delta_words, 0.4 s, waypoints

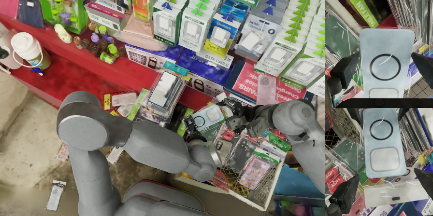R 233 848 264, -42 86 31, -48 -49 72, 88. L 130 908 237, 7 80 60, -49 -50 72, 82. Camera 1392, 0 95 32, 100 0 0

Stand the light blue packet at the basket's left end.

R left 4 down 22 away 13 tipaway 0 open 1 L right 0 tipaway 0 close 42
